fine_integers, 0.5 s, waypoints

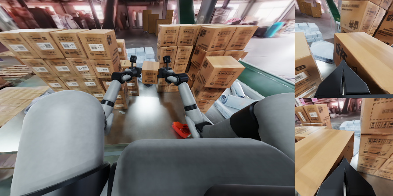R 674 -36 350, 90 36 -24, 35 -93 -11, 0. L 693 101 348, 80 -56 -22, -55 -83 12, 0. Base. Camera 62 62 655, 71 0 -70, -1 -100 -1
67409,-3623,35007,-22360,-3063,-17208,0,69256,10119,34781,20889,-5189,16040,0,0,0,0

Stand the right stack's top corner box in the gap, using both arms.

67362,-3355,20833,-22325,-3031,-17063,59,69261,10440,20449,20957,-5195,15880,15,-4,0,-2
